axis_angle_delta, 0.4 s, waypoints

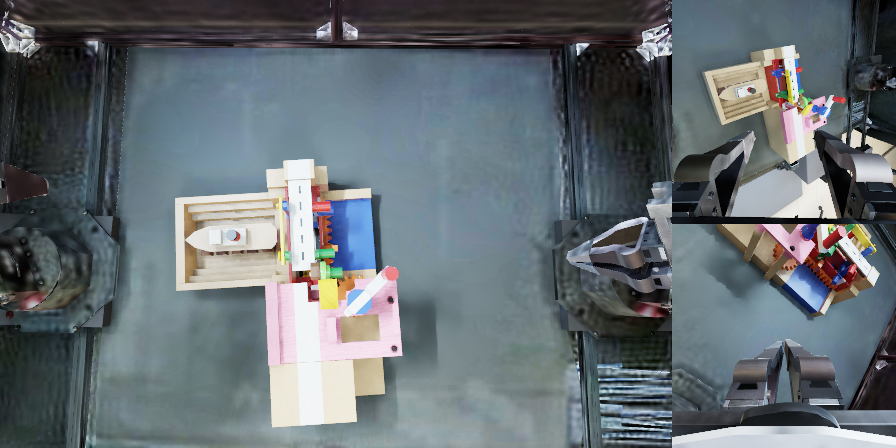R 20 -276 267, 3 58 -81, 71 56 43, 0. L 61 251 400, 1 -55 -83, -9 -83 55, 58. Camera 0 1 699, 12 0 -99, 1 -100 0

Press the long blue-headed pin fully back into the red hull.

right position: -0.4 -2.7 0.0; rotation: -0.97 -0.11 0.23 3.9
left position: 0.0 0.0 0.0; gripper: 5.9
